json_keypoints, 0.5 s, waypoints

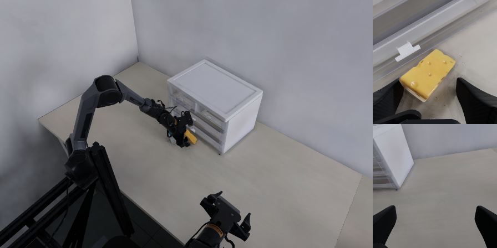R 180 -282 174, 93 7 -36, 1 -98 -18, 98. L 405 96 20, 43 -23 -87, -61 -79 -9, 66. Camera -213 -412 951, 54 44 -72, 63 -77 0
{"right": {"points": [68.6, -290.3, 217.2, 179.8, -223.3, 184.6, 180.7, -339.8, 163.4]}, "left": {"points": [354.0, 124.6, 125.0, 378.8, 62.5, 16.4, 431.8, 130.5, 24.1]}}

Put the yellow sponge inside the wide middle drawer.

{"left": {"points": [332.8, 102.7, 129.3, 352.0, 42.9, 18.5, 406.5, 108.6, 25.5]}}
